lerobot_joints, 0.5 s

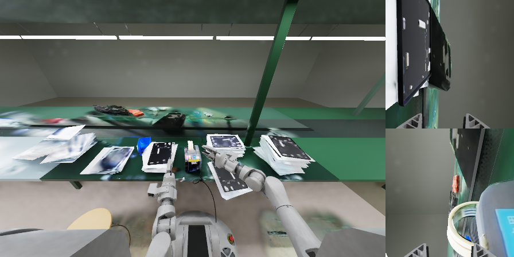R joints -74 -13 5 -89 99 -48 2, 459 -57 172, 73 68 -7, -5 -5 -100, 37. L joints 99 2 20 -103 -89 -27 -15, 379 167 125, 99 11 -4, 4 0 100, 32. Base. Camera -119 25 672, 87 0 -50, 0 -100 0
{"right_j1.pos": -73.8, "right_j2.pos": -12.8, "right_j3.pos": 4.7, "right_j4.pos": -88.6, "right_j5.pos": 98.6, "right_j6.pos": -47.7, "right_j7.pos": 2.0, "right_grip.pos": 31, "left_j1.pos": 99.4, "left_j2.pos": 1.7, "left_j3.pos": 20.5, "left_j4.pos": -102.6, "left_j5.pos": -89.0, "left_j6.pos": -26.5, "left_j7.pos": -15.0, "left_grip.pos": 27, "forward.pos": 0.0, "left.pos": 0.0, "turn_left.pos": 0.0}

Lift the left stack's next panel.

{"right_j1.pos": -71.0, "right_j2.pos": -13.7, "right_j3.pos": 2.4, "right_j4.pos": -85.9, "right_j5.pos": 98.6, "right_j6.pos": -50.8, "right_j7.pos": 3.4, "right_grip.pos": 32, "left_j1.pos": 98.1, "left_j2.pos": -0.2, "left_j3.pos": 20.7, "left_j4.pos": -99.9, "left_j5.pos": -88.7, "left_j6.pos": -27.9, "left_j7.pos": -16.2, "left_grip.pos": 27, "forward.pos": -0.1, "left.pos": 0.1, "turn_left.pos": 0.0}
